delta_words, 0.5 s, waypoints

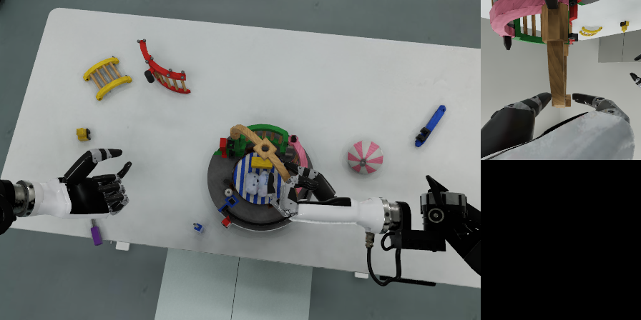R 60 598 163, -57 29 77, -81 0 -59, 25, tips -25 136 200, -32 178 214, -39 127 163, -60 130 156, -82 134 150. L -222 625 193, 60 12 79, 11 97 -23, 36, tips 28 112 189, 30 183 200, 37 127 148, 58 132 142, 80 136 135. Camera 773, -1 96 29, 100 1 0

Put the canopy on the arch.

R right 12 up 18 near 15 tipaway 1 ccw 1 tipright 2 open 15t500499501i500502500m500500500 L right 0 tipaway 0 open 4t500501500i500500500m500500500
